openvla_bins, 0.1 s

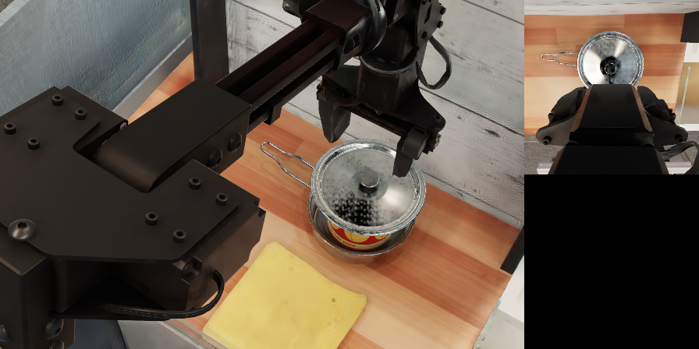R 82 -26 603, 1 56 83, 83 46 -32, 49. Camera 628, 0 -56 -83

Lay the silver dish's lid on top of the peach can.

128 128 128 128 128 128 255
